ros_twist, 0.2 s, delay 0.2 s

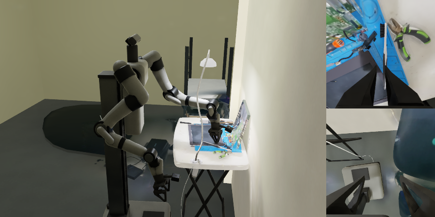R 232 -267 -90, 35 -5 -94, -13 -99 0, 89. L 535 118 47, 13 -6 -99, -43 -90 -1, 19. Base. Camera 303 -1559 876, -6 94 -34, 100 7 0

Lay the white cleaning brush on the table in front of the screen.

right_twist: {linear: {x: 0.000, y: 0.000, z: 0.000}, angular: {x: 0.00, y: 0.00, z: 0.00}}
right_gripper: {position: 0.089}
left_twist: {linear: {x: 0.020, y: -0.016, z: -0.007}, angular: {x: 0.01, y: -0.01, z: 0.02}}
left_gripper: {position: 0.020}
cmd_vel: {linear: {x: 0.000, y: 0.000}, angular: {z: 0.00}}
